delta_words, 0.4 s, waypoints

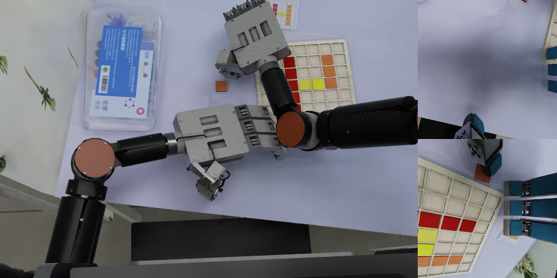R 87 894 471, 29 96 6, -24 14 -96, 17, tips -101 -69 133, -90 -98 126, -65 -114 123, -39 -129 119. L 33 874 187, -14 98 -12, 66 19 73, 141, tips -105 37 147, -155 202 129, -125 219 128, -94 233 128. Camera 907, 0 96 28, 100 0 0

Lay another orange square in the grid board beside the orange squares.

R left 8 up 7 ccw 5 tipleft 5 open 3t500500500i500501499m500500500r500500500 L right 0 open 1t500500500m500500500r500500500
